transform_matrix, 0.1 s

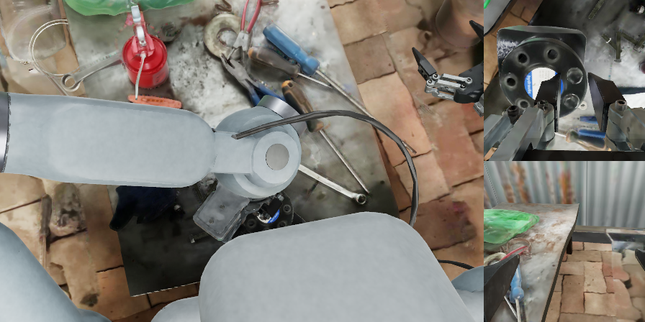R 421 -325 230, 93 27 -25, 27 -96 0, 101. L 225 10 166, 0 1 -100, 72 69 0, 24. Camera 60 51 1072, 25 -5 -97, -18 -98 0
right matrix: 0.243 0.275 0.930 0.421 0.069 -0.962 0.266 -0.325 0.967 0.000 -0.253 0.230; gripper: 0.101
left matrix: -0.689 0.725 -0.001 0.225 0.725 0.689 0.007 0.010 0.006 0.004 -1.000 0.166; gripper: 0.024

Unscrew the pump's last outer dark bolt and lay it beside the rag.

left matrix: -0.688 0.726 -0.001 0.225 0.725 0.688 0.007 0.011 0.006 0.004 -1.000 0.166; gripper: 0.021
